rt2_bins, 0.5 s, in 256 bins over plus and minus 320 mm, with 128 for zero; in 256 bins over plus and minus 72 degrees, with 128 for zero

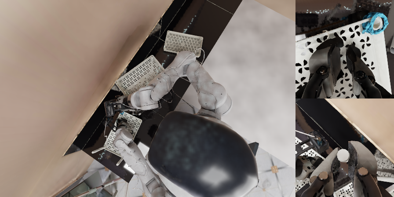R 438 -39 341, 72 42 -56, 58 -80 15, 10. L 398 9 57, 37 -38 -85, -24 -92 31, 4. Camera 210 -18 1196, 8 -16 -98, -91 -42 0

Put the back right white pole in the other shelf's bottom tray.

0 121 114 146 121 126 151 255 128 128 128 128 128 128 246
